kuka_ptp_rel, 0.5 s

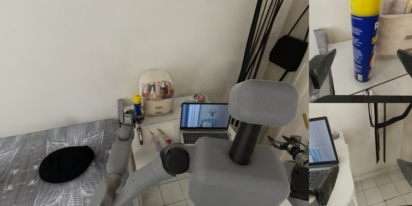R joints -98 65 73 133 39 -35 -25, 416 -338 215, 92 25 -29, 25 -97 -3, 88. L joints 95 -42 -64 -110 -54 17 1, 493 540 173, 96 10 -28, 10 -99 0, 88. Camera -441 213 1046, 77 16 -62, 20 -98 0

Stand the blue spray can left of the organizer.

L: PTP_REL {A1 -2.96, A2 0.63, A3 3.47, A4 1.22, A5 0.26, A6 -1.29, A7 -3.02}
